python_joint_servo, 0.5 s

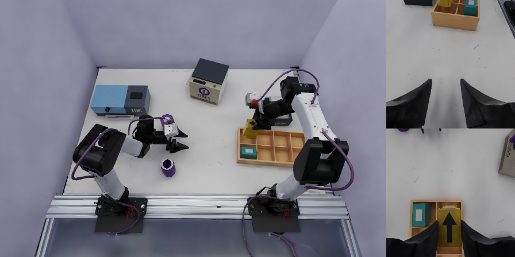R joints -4 91 79 -75 -44 -88, 294 -227 167, 7 69 -72, 100 -9 1, 38. L joints -20 100 28 47 61 22, 263 48 63, 10 -98 -20, -99 -10 1, 51. Camera -150 10 957, 47 1 -88, 0 -100 -1
right.servo_j([-0.064, 1.592, 1.378, -1.312, -0.769, -1.542])
right.gripper.move(0.038)
left.servo_j([-0.352, 1.740, 0.492, 0.824, 1.059, 0.390])
left.gripper.move(0.051)

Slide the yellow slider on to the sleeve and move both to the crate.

right.servo_j([-0.069, 1.584, 1.283, -1.225, -0.781, -1.537])
right.gripper.move(0.000)
